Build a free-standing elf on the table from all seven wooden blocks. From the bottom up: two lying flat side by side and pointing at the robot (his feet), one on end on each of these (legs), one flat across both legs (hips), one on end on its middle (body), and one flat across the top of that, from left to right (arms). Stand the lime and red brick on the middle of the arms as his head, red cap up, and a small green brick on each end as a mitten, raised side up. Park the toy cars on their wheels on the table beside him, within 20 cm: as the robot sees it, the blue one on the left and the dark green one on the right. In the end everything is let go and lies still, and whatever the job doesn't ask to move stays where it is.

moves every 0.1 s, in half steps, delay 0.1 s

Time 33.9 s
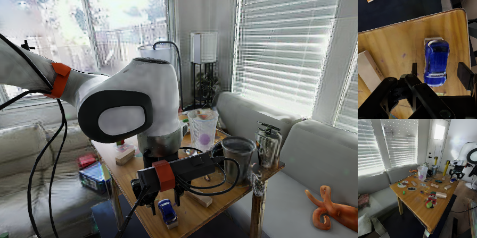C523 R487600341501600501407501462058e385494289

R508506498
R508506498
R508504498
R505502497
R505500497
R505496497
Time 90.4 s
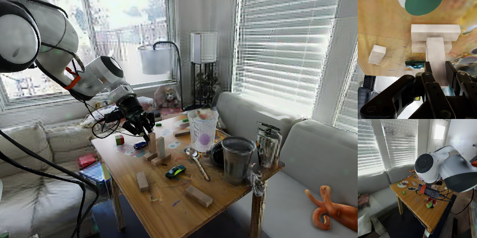C523 R471589409552570451568501573025e416497334

R501504504
hold
hold
hold
R500500502502498502524
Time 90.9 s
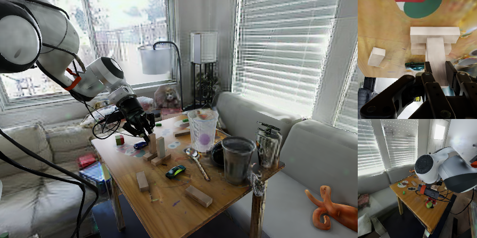C523 R471589410552570451568500573025e416497334

R500500500500500502524
R500500500500500502524
R499498496498500500515
R499498496498500500506
R499498496
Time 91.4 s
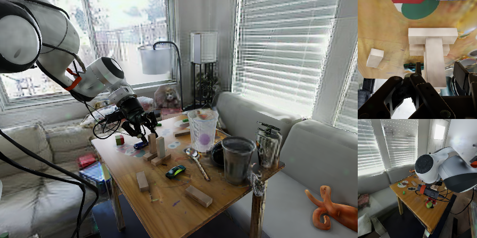C523 R471590410552571452568500573048e416497334

R499498496
R499498496
R499498496
R499496496
R499496496
R500496498
R491486504
R484476512
R471452516
R459430521
R461416492511510512500
R470410464519516521500
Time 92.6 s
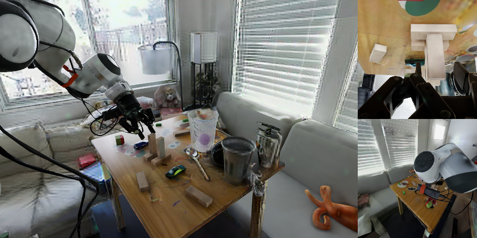C523 R468585412552571452568500574048e413496333

R488414433526522525500
R505422419529522522500
R513446426526518515500
R511476418525516513500
R507500410526518515500
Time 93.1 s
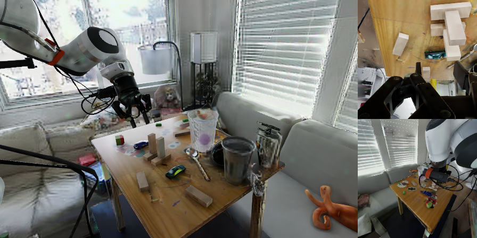C523 R465571402534584457576502564048e395492323

R506512421521516514500
R508528421523518513500
R506542423528518515500
R503546436525516513500
R502556434525516513500
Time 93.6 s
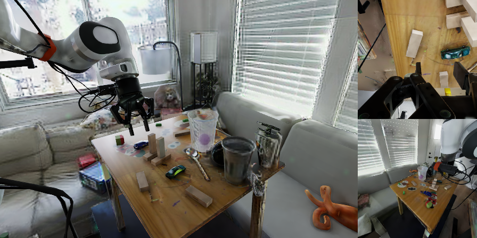C523 R467573388520592467583501556048e382493315

R499566437527518513500
R497562449525516511500
R497568449525518511500
R497568456525516511500
R496566460525516511500
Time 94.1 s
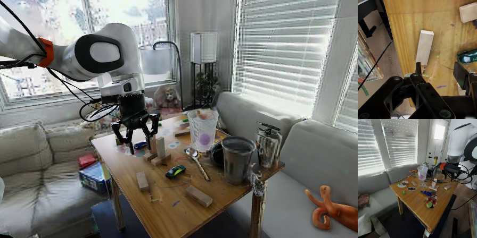C523 R468582377509598481589501546048e375494310

R494550473518512506500
R492544483515510505500
R493540495513510505500
R492540500513508505500
R494538499511508504500
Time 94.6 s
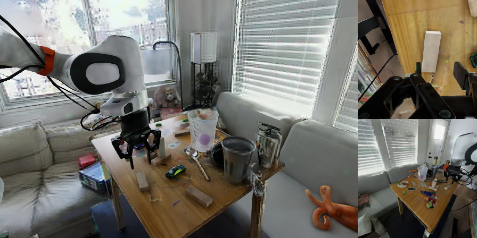C523 R468591372504600492592500540048e373495307

R496536499509506504500
R496532499507506505500
R494530501507506505500
R495528503507506505500
R497526503507506505500
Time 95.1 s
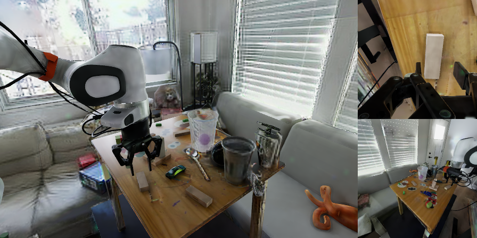C523 R468595371502600497593500537048e373495306

R497522503505504503500
R497516503
R497512505
R495510505
R495510505
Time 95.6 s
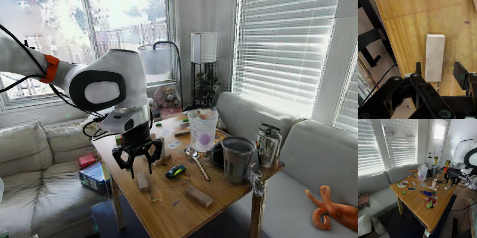C523 R468597371501600499594499535049e373495306

R495510505
R497508505
R499506504
R501504504
R501504504
R500504502
R500502502
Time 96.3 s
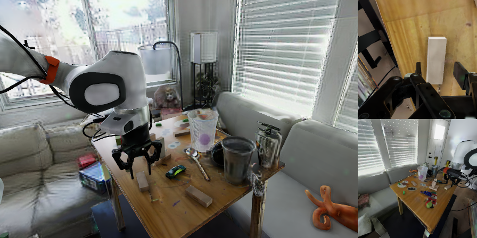C523 R467598372500600500594500535049e373495306

hold
hold
hold
hold
hold
hold
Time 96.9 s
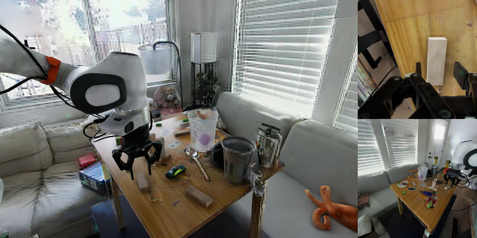C523 R467599372500600500594500535049e374495306

hold
R502506502
R502514502
R500520500
R500526500
R498528498
R497524497
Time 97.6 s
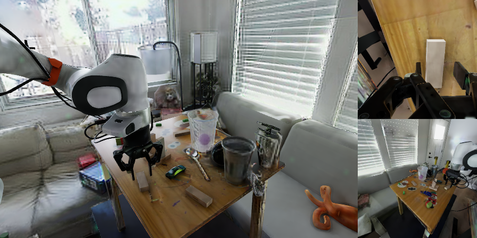C523 R467600372500600500594500535049e375494307

R497524495
R497524495
R497518495
R497514495
R497510495
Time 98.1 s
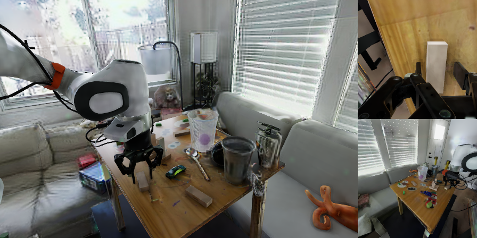C523 R467603372500600500594500535049e377494307

R497508495
R497508495
R497506495
R499504496
hold
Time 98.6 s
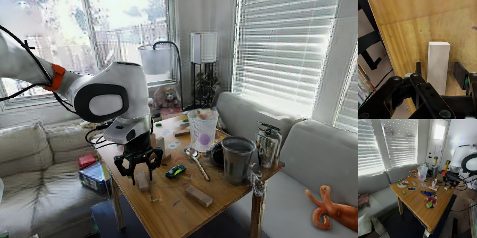C523 R467604372500600500594500535049e377494307

hold
hold
hold
R500498498500500500460
R500498498500500500460
R500498498500500500460
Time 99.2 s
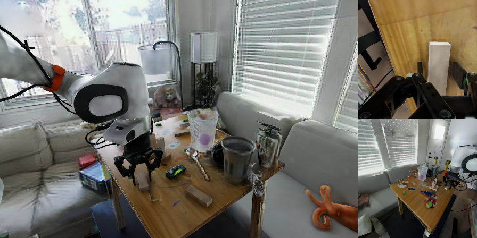C523 R467605372500600500594500535039e377494307

R500498498500500500466
R500498498500500500475
R500498498500500500475
R500498498500500500475
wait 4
R500476500
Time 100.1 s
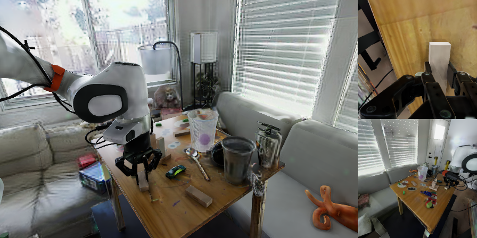C523 R467604372500600500594500535025e376494307

R500450502
R505414522500490500490
R509384541500478502490
R517372568500468502490
R520374586498462502490
R526386601497460503490
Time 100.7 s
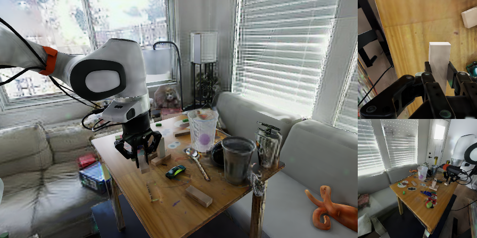C523 R468589377502600502591498542025e374495306

R531398608495460505490
R536426609493462506490
R538448602493466508490
R538466590493470508490
R533482569493478508490
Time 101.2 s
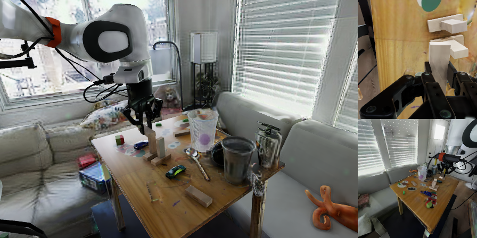C523 R471572395503600503579496561025e382493310

R529504549493480506490
R524522534493482506490
R518532525493484504490
R517532521495486503490
R517528521496488501490
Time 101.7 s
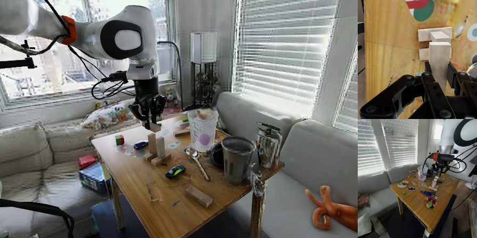C523 R473573402500600501573499568025e391492314

R519524521498488498490
R521522520498490498490
R521522520498490498490
R520524518498490498490
R520520516498490498490
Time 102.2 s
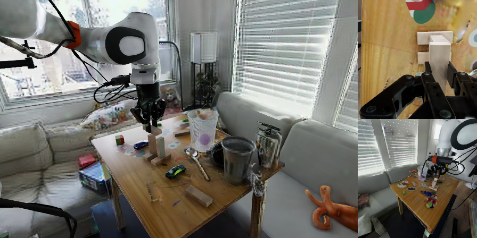C523 R473576404499600501570500571025e393491315

R517516515498492498490
R517510513500494498490
R517508511
R517506511
R514506509
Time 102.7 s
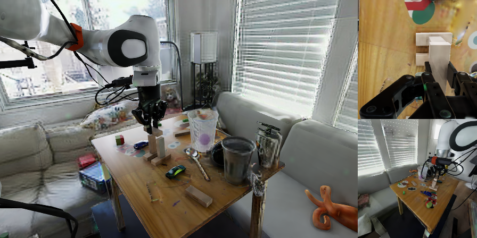C523 R474578405499600501569500572025e395491316

R514506509
R512504508
R509502504
R505500503
hold
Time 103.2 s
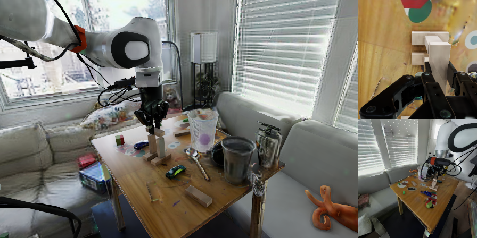C523 R475579406500600500568500574025e397491317

hold
R498498498
R497498497
R497498497
R497498497
R497498497
R497498497
R497498497
R497504497
R497510497
R497516497
R497522497
R497524497
R500522498
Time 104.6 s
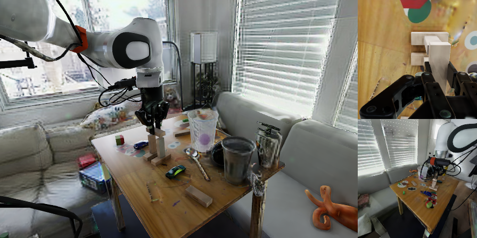C523 R475580406499600500567500574025e397491317

R500518500
R500514502
R500512502
R500512502
R500510502
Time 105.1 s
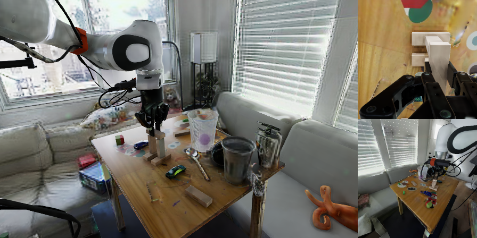C523 R475581406499600500568500574025e397491317

R500508502
R500504502
hold
hold
hold
R500500500498500500524
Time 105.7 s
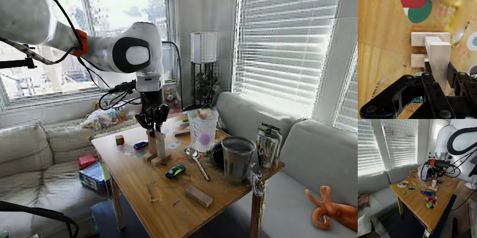C523 R475582406500600500567500574025e397491317

R500500500498500500524
R500500500500502500524
R500500500500502500515
R500498500500502500505
hold
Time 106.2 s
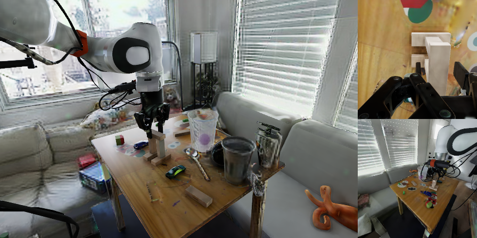C523 R475582406500600500568500574049e398491317

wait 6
R500484500
R500470500
R505442493
R506420482
R521426457504500507500
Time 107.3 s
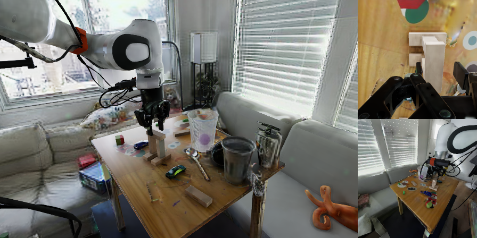C523 R476579407501600501568499573048e397491317

R537442433509500514500
R546462417515498521500
R548486410520498526500
R545498413522498528500
R541508415522496528500
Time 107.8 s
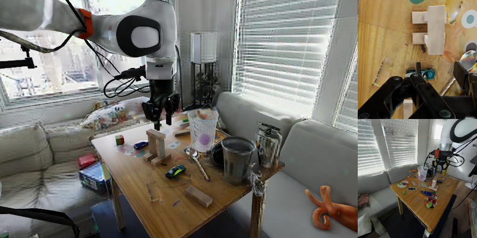C523 R485570395494600507570499572048e397491314

R520510442517496521500
R519518447517496521500
R521522446519496521500
R529526436522496524500
R522520448517496521500
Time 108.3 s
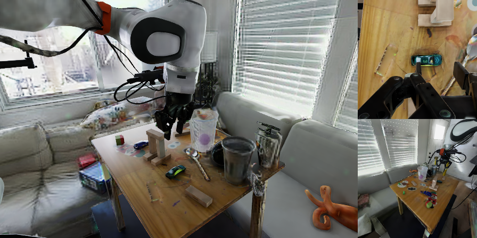C523 R493572383484597517570499571048e400491312

R527522445519496521500
R529522447519496522500
R536524441523496524500
R529516455519496521500
R535518454521496520500
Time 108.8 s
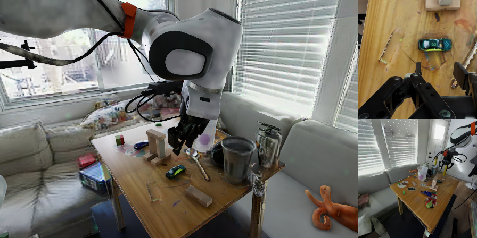C523 R499578371474593526571500571048e406492312

R537518453521496522500
R544522446523496524500
R534514458520498518500
R539520455521498520500
R537524455523496520500
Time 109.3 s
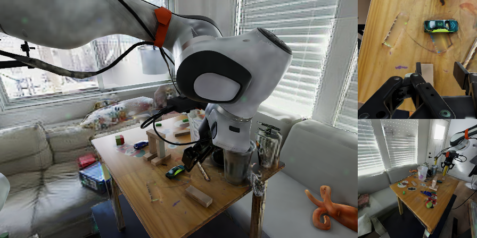C523 R506583360465587534571501570048e416493312

R539526455523496522500
R536522459520498518500
R528528476520498516500
R516530490519498514500
R506528501517496513500
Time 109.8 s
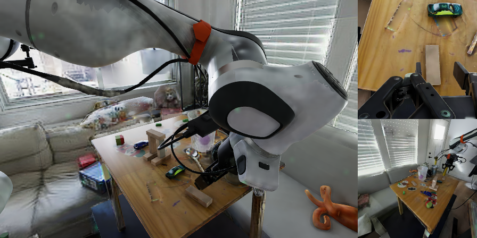C523 R512589351457580542571501570048e427497312

R501524504515496511500
R501518504514496509500
R502512502514498509500
R502508500514498507500
R502508500512498508500
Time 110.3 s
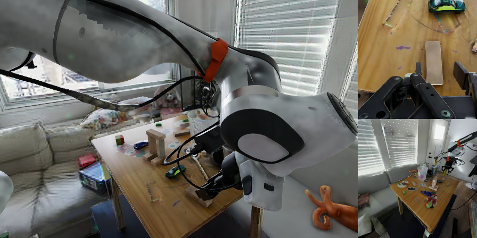C523 R512595351453575546571502571048e433499312

R502508500512498508500
R502506500512498508500
R502500502511500506500
R502496502509500504500
R502492502509498502500
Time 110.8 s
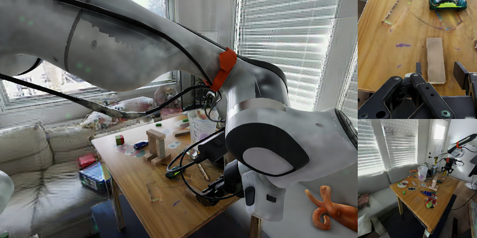C523 R512598351451573548571502570048e436500312

R500490502509498502500
R500490502507498503500
R502492500507500503500
R502496500
hold
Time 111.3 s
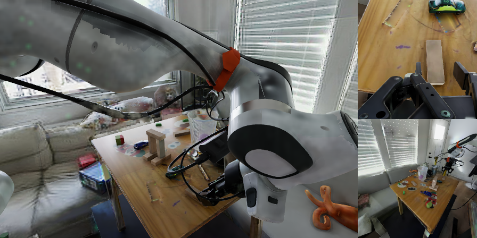C523 R512597351450571550571500571048e436501312

hold
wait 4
R497508505
R493516506
R491522508
R492526510
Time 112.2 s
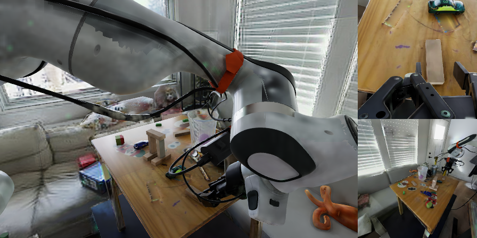C523 R512597351450570550571500571048e437501312

R490528510
R492526510
R492526510
R492528510
R494526509497500495500
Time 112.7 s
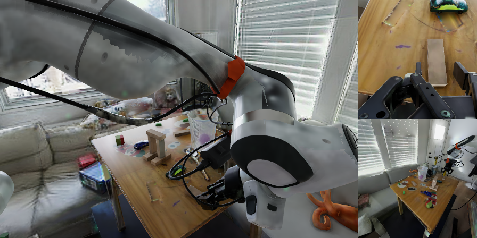C523 R511600352448569550570501571048e438502312

R496522509497500495500
R497518507497502495500
R497514507497502495500
R497514505497502495500
R497514505
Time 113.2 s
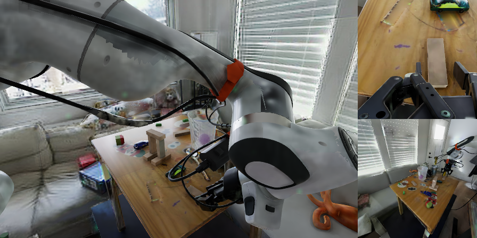C523 R511601352448569550570501571048e439502313

R495510503
R495504503
R494498499
R496494499
R497494497
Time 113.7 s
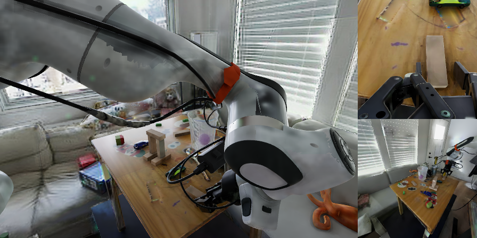C523 R511603353450571550570500571048e438502313

R500496498
R500498498
hold
hold
R502504498
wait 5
R502502498500500500460
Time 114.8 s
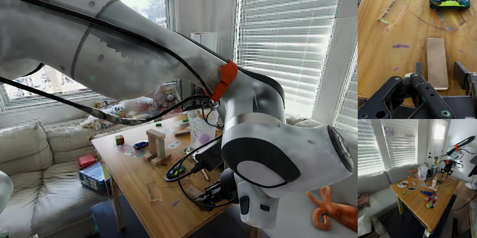C523 R510602353450571550571500571048e437501313

R502502498500500500460
R502502498500500500460
R502502498500500500466
R502502498500500500475
R502502498500500500475
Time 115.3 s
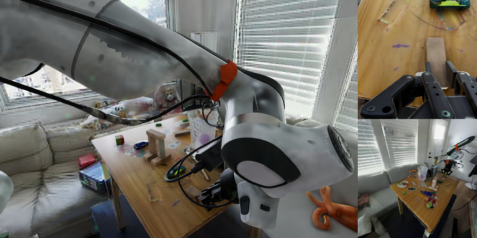C523 R510602353450571550571500571025e437501313

R502502498500500500475
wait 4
R500476500
R500452502
R495432507492488493490
R488414513484476485490
R476406523479466478490
R467402538476462474490
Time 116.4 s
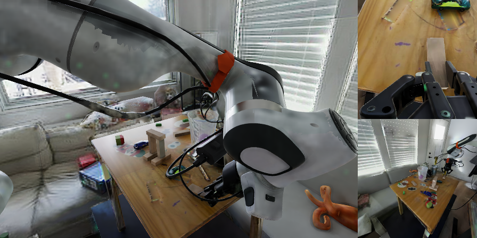C523 R511598352451575544566499575025e434500313

R460406543478462472490
R460414543477462470490
R461420539481462469490
R463426539483464467490
R463432539484464465490
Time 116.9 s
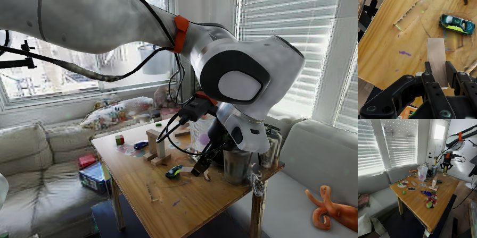C523 R507584359458588521545500589025e423495315

R461434539486464462490
R457438538490462461490
R455438538492460461490
R455440536494460460490
R453442537496458460490
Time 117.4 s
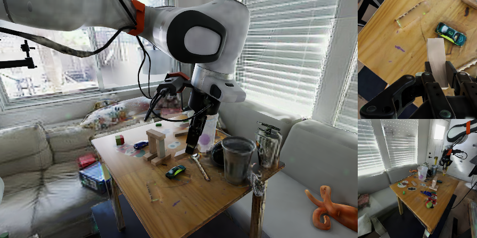C523 R503573367476597505523501597025e411492314

R453446537498458462490
R451450537500458461490
R449452540502458461490
R449456540501458459490
R446460542504458460490
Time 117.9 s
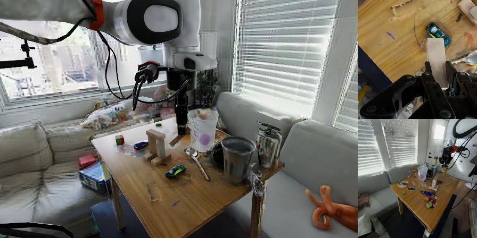C523 R498563376499600500498500600025e397491310

R446462542506458460490
R444468543508458459490
R444472543510458459490
R442480545510460461490
R440486546512460461490
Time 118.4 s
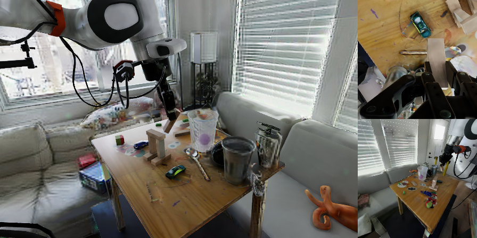C523 R491557386523597507473499596025e384492304

R443492547514460462490
R443496547516458462490
R442502545517458464490
R444504545519458465490
R454504526513470475490
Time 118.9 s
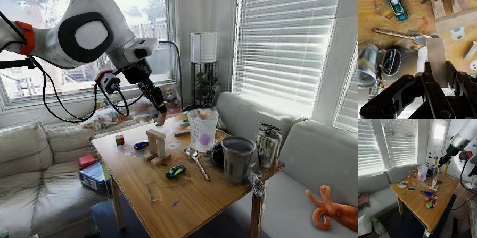C523 R483556398540588524450499587025e374495296

R459510521513474477490
R465510520514474479490
R468512521516474480490
R472510512512482487490
R478512503510484490490
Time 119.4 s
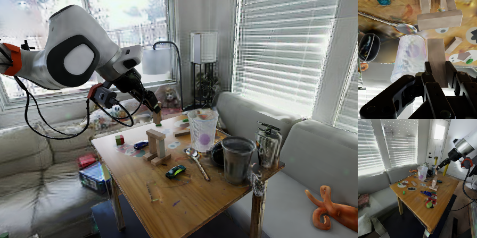C523 R478558404547579538437501577025e371498291

R483512497510486490490
R487512497510486492490
R487516495510486492490
R487514495510486492490
R487514497510486492490
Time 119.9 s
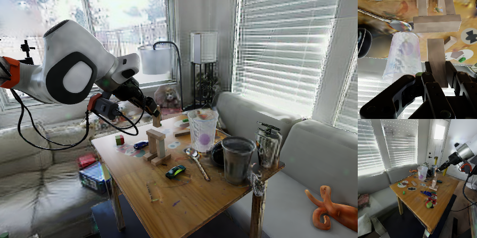C523 R477562405549575545431501572025e372498288

R485512497511488494490
R487506497507490496490
R487500497506494499490
R489494496504496499490
R489490498
